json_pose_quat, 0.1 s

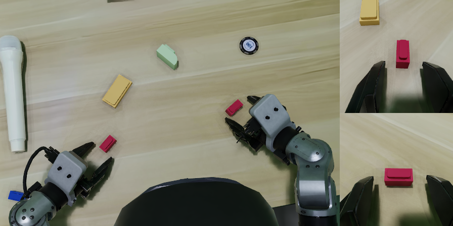R 248 -132 24, 66 50 -57, 60 -80 -1, 57. L 190 153 23, 61 -62 -50, -71 -71 0, 42. Camera 112 24 707, 21 -2 -98, -10 -99 0
{"right": {"position": [0.248, -0.132, 0.024], "rotation": [0.152, -0.841, -0.277, -0.440], "gripper": 0.057}, "left": {"position": [0.190, 0.153, 0.023], "rotation": [0.194, 0.799, -0.331, 0.463], "gripper": 0.042}}

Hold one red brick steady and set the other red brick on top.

{"right": {"position": [0.249, -0.128, 0.020], "rotation": [0.150, -0.841, -0.273, -0.442]}, "left": {"position": [0.193, 0.151, 0.018], "rotation": [0.195, 0.798, -0.331, 0.464], "gripper": 0.041}}
